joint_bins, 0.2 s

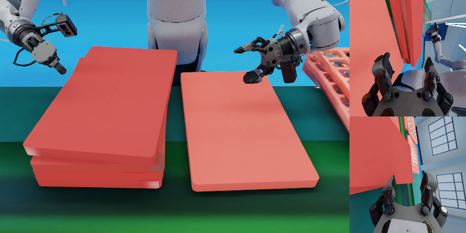R joints -112 -36 104 -100 -119 -14 -44, 386 -309 203, 64 73 -25, 47 -12 87, 70. L joints 88 -61 -96 -93 -8 -11 -82, 343 196 172, 19 -91 -37, -13 -39 91, 83. Camera 1075 10 602, -76 0 -64, 0 100 0

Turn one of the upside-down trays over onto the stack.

136 137 120 143 113 150 106 147 128 131 142 138 112 126 132 173
